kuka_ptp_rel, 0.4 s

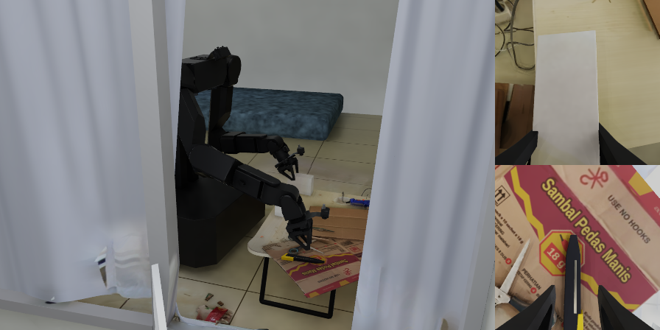R joints -46 27 21 -35 -30 21 56, 718 -384 71, 37 8 -92, 19 -98 0, 37. L joints -7 -2 -9 107 0 8 -64, 474 164 63, 57 -2 -82, -2 -100 1, 41. Torso joints 300. Base. Camera 1119 -1675 827, -40 85 -34, 90 43 0

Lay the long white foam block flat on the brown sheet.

R: GRIP(38.3)
L: PTP_REL {A1 0.41, A2 0.00, A3 0.00, A4 1.05, A5 -0.02, A6 0.00, A7 -3.35}
L: GRIP(39.2)
